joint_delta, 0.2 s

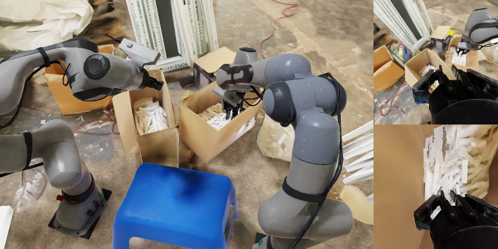R joints 16 30 11 -105 3 124 56, 520 -95 88, -24 6 -97, 53 85 -8, 27. L joints -50 -62 8 -163 40 135 130, 328 172 414, 68 -17 -72, -24 -97 -1, 36. Camera -432 -172 1184, 61 18 -77, 28 -96 0

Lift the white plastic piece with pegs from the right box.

R500501499489499516500501 L500500500500500500500499
